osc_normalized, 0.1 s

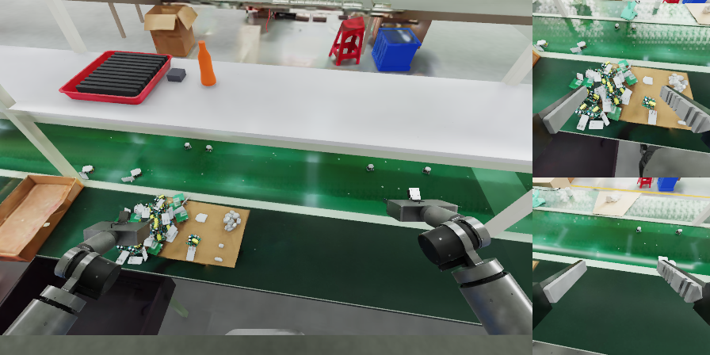R 535 -422 337, 73 0 -68, 0 -100 1, 77. L 506 418 264, 74 -1 -67, -2 -100 -1, 78. Base. Camera 82 -2 999, 64 0 -77, 0 -100 0

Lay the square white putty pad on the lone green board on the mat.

[0.000, 0.000, 0.000, 0.000, 0.000, 0.000, -0.99, 0.000, 0.000, 0.000, 0.000, 0.000, 0.000, -0.99, 0.031, -0.007, -0.010]
